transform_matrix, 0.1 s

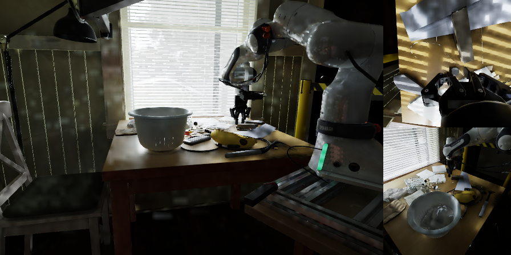R 664 -366 34, -2 2 -100, 21 98 1, 42. Camera -257 727 322, 76 -61 -22, -62 -78 1
matrix: -0.976 0.215 -0.022 0.664 0.215 0.977 0.016 -0.366 0.025 0.011 -1.000 0.034; gripper: 0.042

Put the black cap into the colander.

matrix: -0.977 0.213 -0.002 0.674 0.213 0.977 -0.002 -0.373 0.002 -0.002 -1.000 0.020
